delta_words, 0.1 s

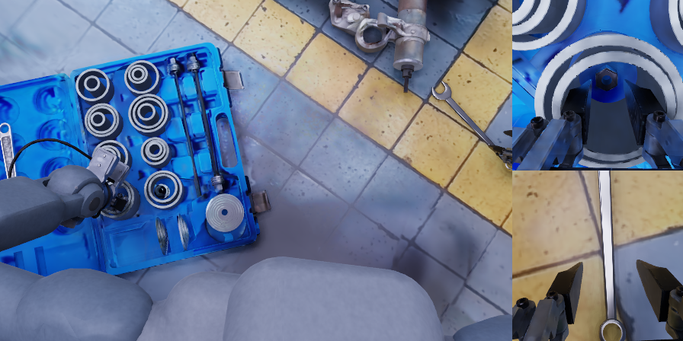R 552 1383 291, -32 87 38, 76 0 65, 49. L -307 1378 158, 4 100 8, 89 0 -45, 27. Camera 1442, 0 99 16, 100 0 0

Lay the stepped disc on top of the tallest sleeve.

R right 0 tipaway 0 open 1 L right 2 up 37 away 1 open 8
